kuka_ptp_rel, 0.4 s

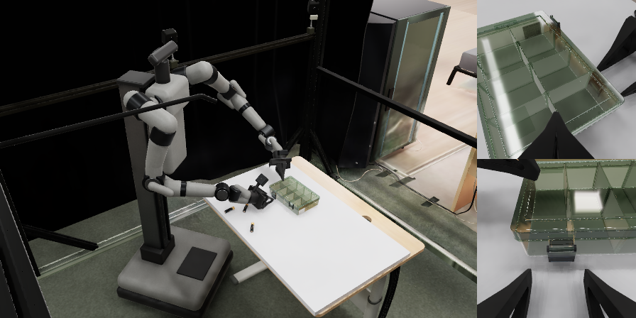R joints 18 17 -22 -107 -12 16 -35, 438 42 20, 50 75 -44, 82 -57 -3, 45. L joints -19 51 -43 -84 30 -10 -36, 476 148 60, 40 -78 -49, -89 -46 0, 0. Camera 839 -1451 1282, -28 78 -56, 94 34 0

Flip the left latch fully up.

R: PTP_REL {A1 -0.25, A2 -0.14, A3 0.20, A4 0.41, A5 0.04, A6 -0.14, A7 -0.19}
R: GRIP(46.1)
